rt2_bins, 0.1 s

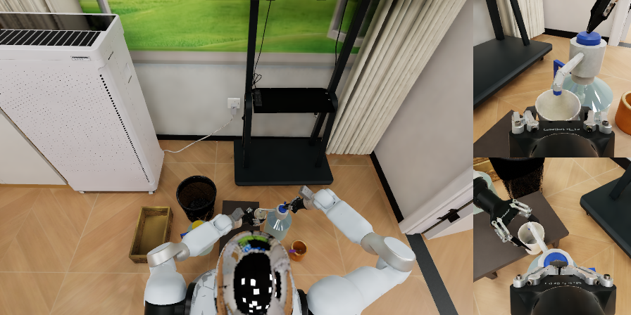R 550 -226 319, 27 47 -84, 88 -48 1, 0. L 554 -115 214, 46 -73 -51, -85 -53 0, 68. Camera -104 36 1549, 63 0 -78, 4 -100 2

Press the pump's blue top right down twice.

0 129 128 137 128 128 128 255 128 128 128 128 128 128 123
